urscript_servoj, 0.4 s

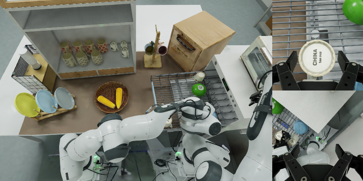R joints -34 -46 -10 -115 -9 69 4, 137 -585 431, -1 0 -100, -73 -68 1, 88. L joints -78 40 -7 -66 47 109 -95, 287 -362 153, 65 0 -76, -1 -100 0, 77. Camera -89 18 1090, 49 -2 -87, -5 -100 0
servoj([-0.5896, -0.8091, -0.1828, -2.0121, -0.1541, 1.1998, 0.0665]) # right
rq_move(0) # right
servoj([-1.3543, 0.6917, -0.1270, -1.1559, 0.8200, 1.8947, -1.6638]) # left
rq_move(33) # left

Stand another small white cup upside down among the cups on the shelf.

servoj([-1.3537, 0.6758, -0.1278, -1.1749, 0.8190, 1.8990, -1.6653]) # left
rq_move(35) # left
